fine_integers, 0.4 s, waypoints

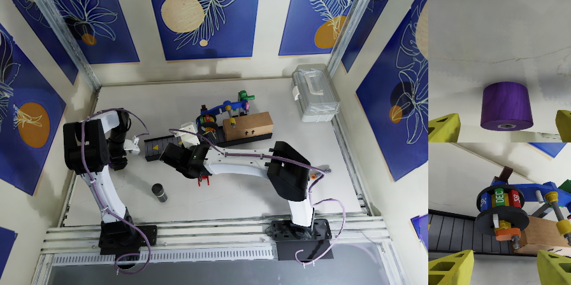R 298 32 190, 90 -14 -41, 6 -90 44, 50. L 303 415 30, -24 42 -88, -86 -52 -2, 74. Camera -196 -23 941, 53 1 -85, -3 -100 -3
29794,3158,19013,23471,4091,14553,4950,30304,41493,3025,-24550,13763,6190,7432

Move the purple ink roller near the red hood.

29789,3137,18986,23461,4096,14540,4990,30404,41766,2056,-24437,13902,6447,7420
